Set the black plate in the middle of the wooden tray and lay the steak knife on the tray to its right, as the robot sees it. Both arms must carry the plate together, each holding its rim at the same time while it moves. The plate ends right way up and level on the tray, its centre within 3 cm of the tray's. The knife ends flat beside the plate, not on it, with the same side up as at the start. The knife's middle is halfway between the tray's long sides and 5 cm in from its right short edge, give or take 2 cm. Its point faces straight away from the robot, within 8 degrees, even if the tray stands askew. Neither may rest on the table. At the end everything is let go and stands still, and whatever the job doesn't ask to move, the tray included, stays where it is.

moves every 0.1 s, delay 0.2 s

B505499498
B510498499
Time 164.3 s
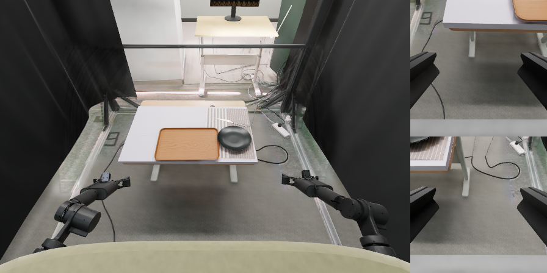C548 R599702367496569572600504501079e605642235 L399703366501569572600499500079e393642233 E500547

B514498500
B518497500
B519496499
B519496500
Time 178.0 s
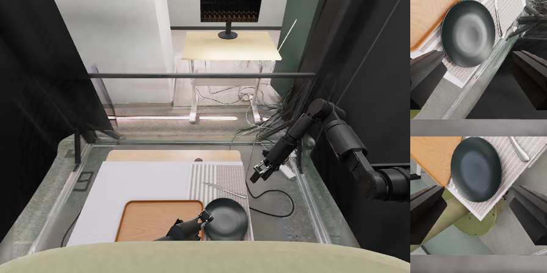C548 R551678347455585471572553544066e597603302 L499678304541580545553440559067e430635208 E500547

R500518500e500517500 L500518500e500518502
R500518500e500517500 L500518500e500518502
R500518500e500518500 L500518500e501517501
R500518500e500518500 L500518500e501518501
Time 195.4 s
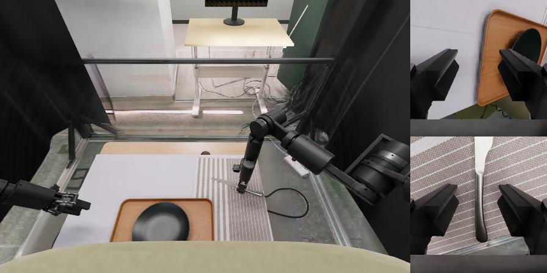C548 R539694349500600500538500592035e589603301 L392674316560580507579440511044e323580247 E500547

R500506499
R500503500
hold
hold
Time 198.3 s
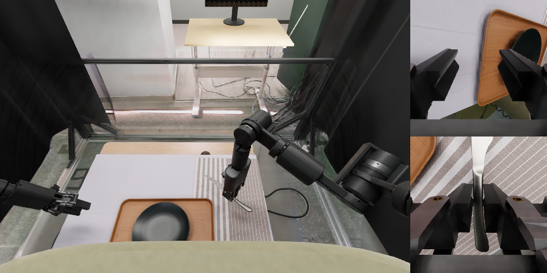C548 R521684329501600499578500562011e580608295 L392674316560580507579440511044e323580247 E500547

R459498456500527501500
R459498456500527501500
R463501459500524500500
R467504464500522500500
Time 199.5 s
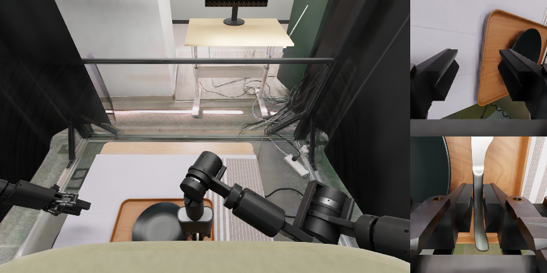C548 R492688298499600499600501500011e558615277 L392674316560580507579440511044e323580247 E500547

hold
R501503499
R502507499
R504512498
R505515498
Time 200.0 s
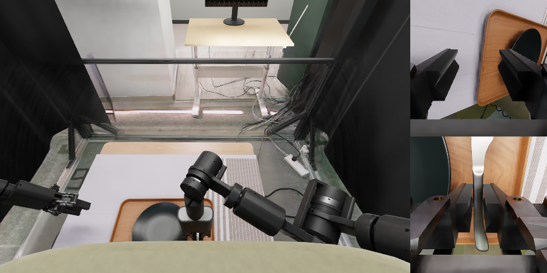C548 R492689298499600500600501500011e558615277 L392674316560580507579440511044e323580247 E500547

R503514499
R501512499
R501509500e504499504
R501506500e504498506
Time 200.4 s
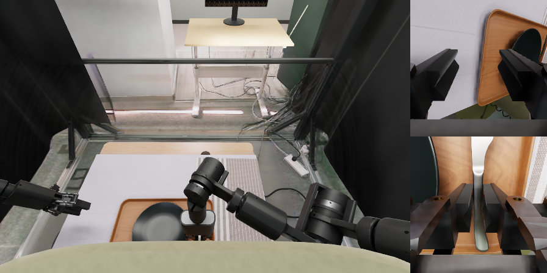C548 R494694297499600500600501499011e560617277 L392674316560580507579440511044e323580247 E500547

R500502501
hold
hold
hold
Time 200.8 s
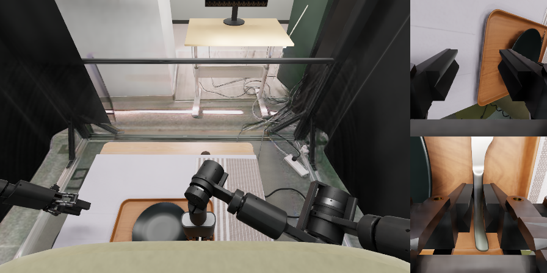C548 R494696297500600499600500500011e561617278 L392674316560580507579440511044e323580247 E500547

R499500500500501500514
R499500500500501500508
R500499500500500500511
R500499500500500500505
R500490500500500500506
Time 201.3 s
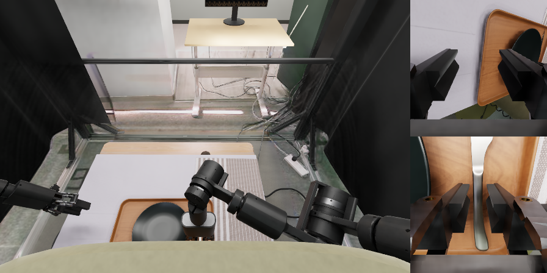C548 R494696297500600499600500499019e561616278 L392674316560580507579440511044e323580247 E500547

R500481500
R505471502501500500509
R511465504501500500508
R527465508500500500512e523496520
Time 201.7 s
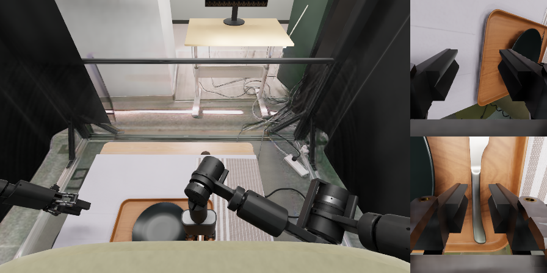C548 R495688297500600500600500500024e563615280 L392674316560580507579440511044e323580247 E500547

R541467511500500500509e534498523
R550469514500500500513
R553469514500501500509
R552470514500501500510
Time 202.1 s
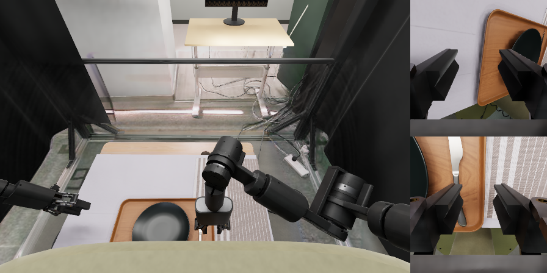C548 R510674301499600500600501500036e573614287 L392674316560580507579440511044e323580247 E500547

R549472513500500500506
R536480510500500499505
R524487507
R511494503
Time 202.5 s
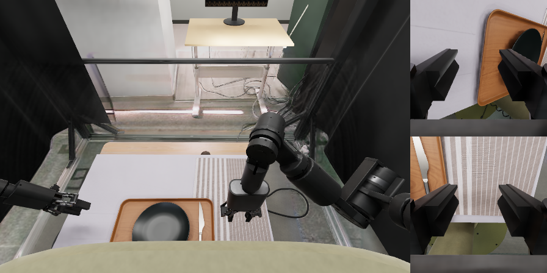C548 R530663307500600500600500498044e585613293 L392674316560580507579440511044e323580247 E500547

R503498501
hold
hold
hold
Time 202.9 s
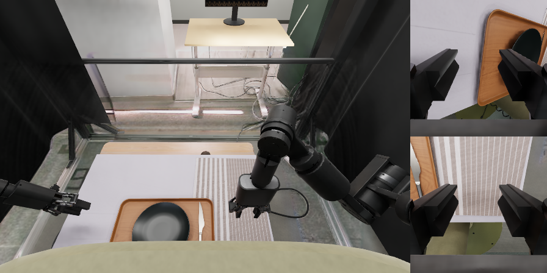C548 R532661307500600500600500499044e588612294 L392674316560580507579440511044e323580247 E500547

hold
hold
hold
hold
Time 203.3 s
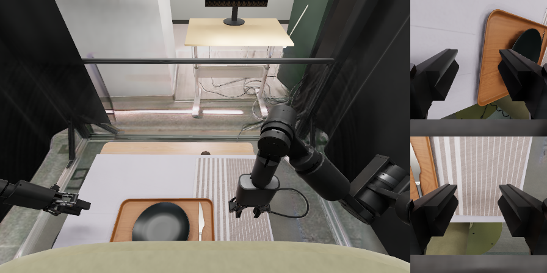C548 R532661307500600500600500499044e588612294 L392674316560580507579440511044e323580247 E500547

hold
hold
hold
hold
